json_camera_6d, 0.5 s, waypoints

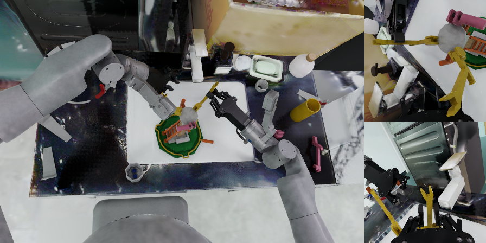R 93 -81 818, -71 -69 13, 61 -51 60, 18. L -31 -112 819, 56 8 82, -63 69 36, 21. Camera 881, 15 -30 -94
{"right": {"position": [0.093, -0.081, 0.818], "rotation": [0.352, -0.507, -0.787, 0.612, -0.512, 0.603], "gripper": 0.018}, "left": {"position": [-0.031, -0.112, 0.819], "rotation": [0.539, 0.721, -0.435, -0.629, 0.688, 0.362], "gripper": 0.021}}

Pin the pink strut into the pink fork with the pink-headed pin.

{"right": {"position": [0.167, -0.026, 0.819], "rotation": [0.006, -0.379, -0.925, 0.497, -0.802, 0.332], "gripper": 0.017}, "left": {"position": [-0.031, -0.111, 0.819], "rotation": [0.539, 0.721, -0.436, -0.628, 0.689, 0.362], "gripper": 0.021}}
